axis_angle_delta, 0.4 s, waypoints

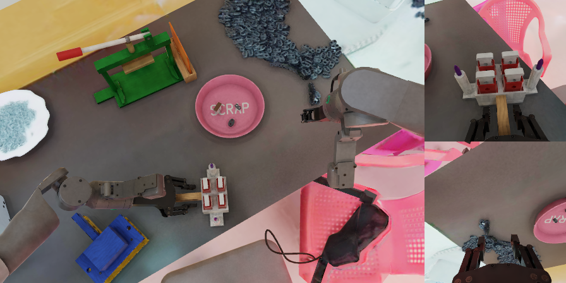R 387 -323 131, 27 -8 -96, 25 97 -1, 39. L 339 -9 28, -22 -84 -50, -97 25 0, 36. Camera 168 -52 855, 32 -5 -95, -32 -95 -6

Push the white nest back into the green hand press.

right position: 0.2 -0.9 0.1; rotation: -0.36 -0.93 -0.07 0.2; gripper: 4.0
left position: -0.1 0.0 -0.1; rotation: 0.21 -0.74 -0.64 0.1; gripper: 0.0
